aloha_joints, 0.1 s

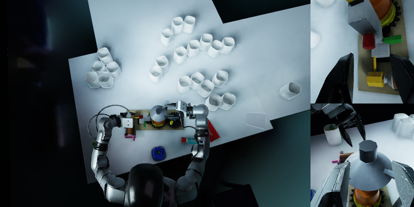R joints -61 -35 6 41 20 13 88, 362 -78 212, 10 96 -27, 99 -11 -2, 49. L joints -43 43 -11 8 8 4 -72, 349 97 128, 32 -69 -65, -90 0 -44, 43. Camera 77 -22 1150, 33 0 -94, -1 -100 0
[-0.745, 0.753, -0.196, 0.137, 0.139, 0.066, -1.264, 0.54, -1.066, -0.611, 0.111, 0.710, 0.352, 0.221, 1.540, 0.61]

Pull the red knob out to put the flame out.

[-0.750, 0.756, -0.194, 0.139, 0.133, 0.062, -1.265, 0.52, -1.093, -0.609, 0.109, 0.718, 0.355, 0.209, 1.550, 0.60]
